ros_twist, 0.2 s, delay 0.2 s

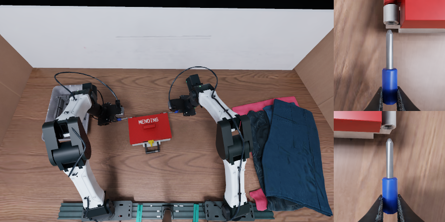R 455 -57 50, 8 42 -90, 97 17 16, 12. L 402 266 53, 6 -40 -91, -99 -17 1, 12. Camera 41 18 876, 45 -1 -89, 0 -100 1

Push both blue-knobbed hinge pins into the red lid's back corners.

right_twist: {linear: {x: -0.004, y: 0.019, z: 0.000}, angular: {x: 0.00, y: -0.03, z: 0.03}}
right_gripper: {position: 0.000}
left_twist: {linear: {x: -0.004, y: -0.008, z: -0.010}, angular: {x: -0.01, y: 0.01, z: -0.06}}
left_gripper: {position: 0.005}
